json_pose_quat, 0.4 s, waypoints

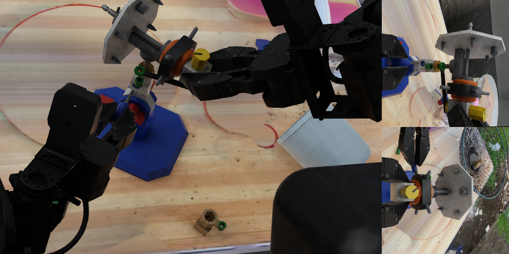R 421 -10 262, 48 49 -73, 71 -70 -1, 30. L 409 97 176, 74 -44 -51, -51 -86 0, 14. Camera 4 201 850, 48 -26 -84, -16 -96 21
{"right": {"position": [0.421, -0.010, 0.262], "rotation": [0.145, -0.857, -0.359, -0.340], "gripper": 0.030}, "left": {"position": [0.409, 0.097, 0.176], "rotation": [0.129, 0.838, -0.228, 0.479], "gripper": 0.014}}

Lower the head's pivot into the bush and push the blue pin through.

{"right": {"position": [0.421, -0.010, 0.247], "gripper": 0.018}, "left": {"gripper": 0.000}}
